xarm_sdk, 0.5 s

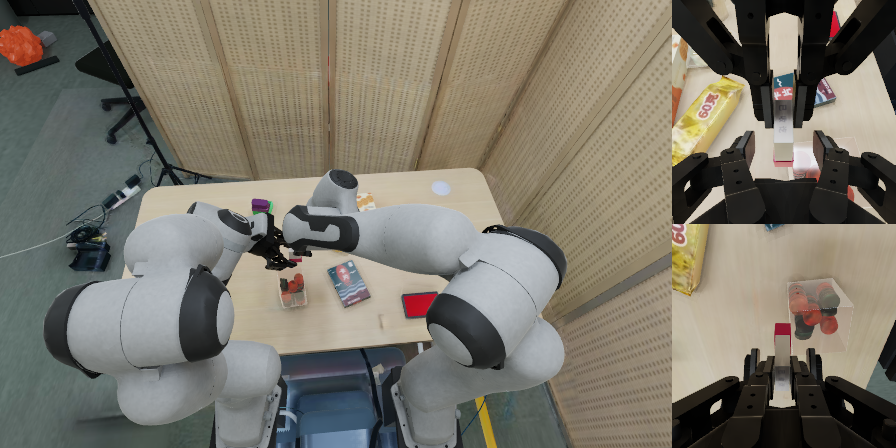R 355 111 220, -3 38 -93, -100 -8 0, 13. L 353 134 183, 5 -68 -73, -100 -7 0, 51. Camera -154 20 1131, 55 -2 -84, -1 -100 2
right.set_servo_cartesian([355.0, 110.8, 219.9, 180.0, 22.2, -85.7])
right.set_gripper_position(131)
left.set_servo_cartesian([352.5, 134.1, 183.4, 179.9, -43.0, -85.7])
left.set_gripper_position(506)

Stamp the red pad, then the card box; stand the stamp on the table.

right.set_servo_cartesian([337.5, 33.5, 213.2, 180.0, 21.9, -81.8])
right.set_gripper_position(1)
left.set_servo_cartesian([347.0, 195.7, 228.5, 180.0, -42.9, -85.8])
left.set_gripper_position(509)
